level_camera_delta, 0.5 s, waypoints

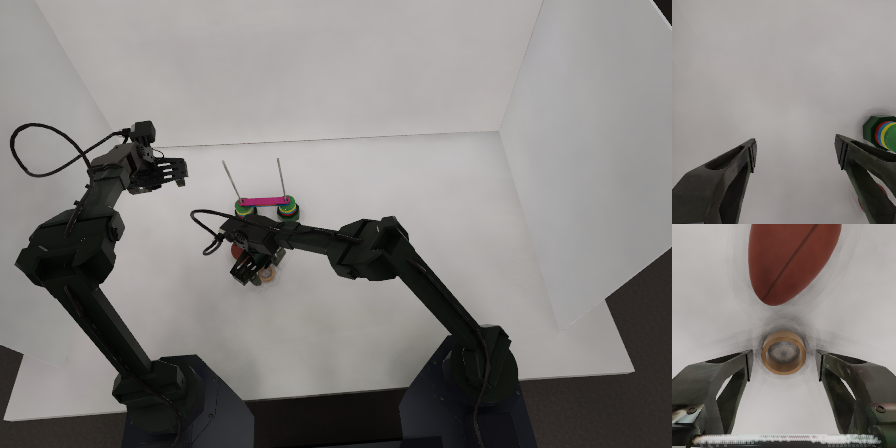R -184 943 427, 1 100 -1, 60 0 80, 57. L -418 797 589, -8 94 33, 98 0 21, 67. Camera 960, -1 86 52, 100 1 0

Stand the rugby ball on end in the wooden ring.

R521430503501500501501 L537446471487555531501
